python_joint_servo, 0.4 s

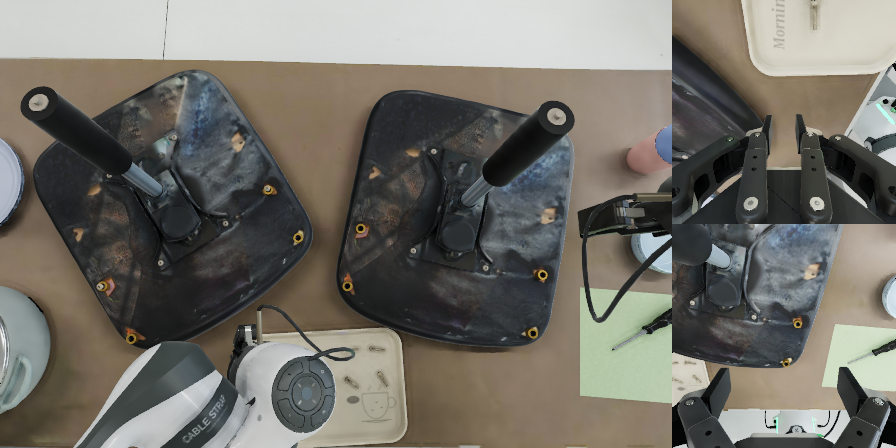R joints 1 -2 5 -93 0 89 6, 530 -345 344, -5 -2 -100, 2 -100 2, 88. L joints -15 -10 -32 -132 8 105 40, 324 167 124, -8 38 -92, -100 -7 6, 26. Camera 450 15 874, 15 -1 -99, 1 -100 1
right.servo_j([0.018, -0.032, 0.080, -1.628, -0.007, 1.550, 0.097])
right.gripper.move(0.088)
left.servo_j([-0.268, -0.167, -0.559, -2.296, 0.144, 1.828, 0.702])
left.gripper.move(0.026)

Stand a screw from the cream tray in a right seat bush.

left.servo_j([-0.360, 0.147, -0.669, -2.098, 0.313, 1.664, 0.321])
